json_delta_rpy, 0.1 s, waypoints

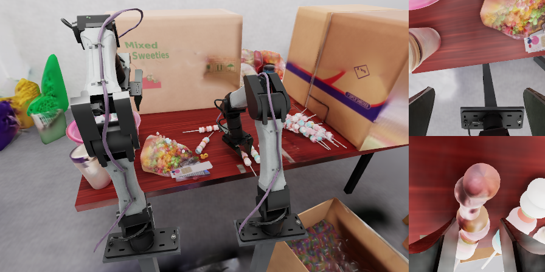R 341 -201 17, 5 -23 -97, 39 -89 23, 40. L 272 232 309, 47 0 -89, -2 -100 -1, 87. Camera -377 59 637, 81 -10 -58, -12 -99 0

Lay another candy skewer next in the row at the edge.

{"right": {"position": {"x": 4.4, "y": 6.4, "z": 26.1}, "rotation": {"roll": 0.9, "pitch": -0.6, "yaw": -0.3}, "grip": 0.47}, "left": {"position": {"x": -0.2, "y": -0.1, "z": 0.2}}}
